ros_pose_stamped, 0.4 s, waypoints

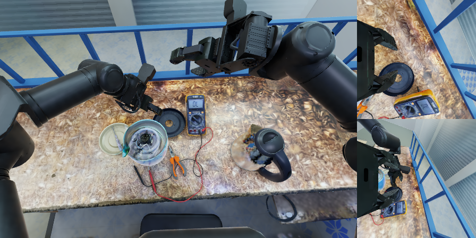R 562 13 333, 42 55 -72, 6 -81 -58, 72. L 568 144 61, 28 -17 -95, -45 -89 3, 72. Camera 160 19 747, 47 0 -88, 1 -100 0
right_pose: {position: {x: 0.5622, y: 0.0131, z: 0.3330}, orientation: {x: -0.927, y: 0.036, z: -0.212, w: 0.306}}
right_gripper: {position: 0.0716}
left_pose: {position: {x: 0.5680, y: 0.1442, z: 0.0607}, orientation: {x: 0.961, y: -0.224, z: 0.156, w: 0.052}}
left_gripper: {position: 0.0721}

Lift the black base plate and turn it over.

right_pose: {position: {x: 0.5617, y: 0.0162, z: 0.3332}, orientation: {x: -0.923, y: 0.038, z: -0.205, w: 0.323}}
right_gripper: {position: 0.0720}
left_pose: {position: {x: 0.5548, y: 0.1010, z: 0.0476}, orientation: {x: 0.927, y: -0.366, z: 0.078, w: 0.032}}
